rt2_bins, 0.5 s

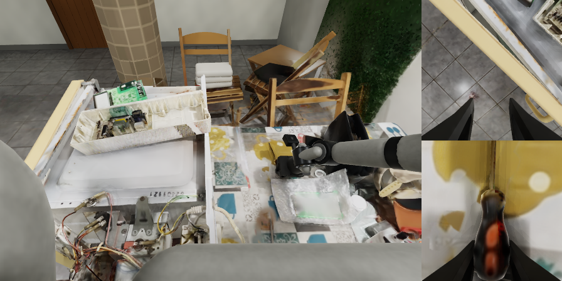R 513 -209 20, 40 16 -90, 9 -99 -14, 32. L 415 482 429, 26 -21 -94, -62 -78 0, 36. Base. Camera 66 58 649, 69 -1 -72, -1 -100 1

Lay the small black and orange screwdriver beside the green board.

0 125 131 161 131 130 128 255 128 129 128 128 128 128 152 128 128 128
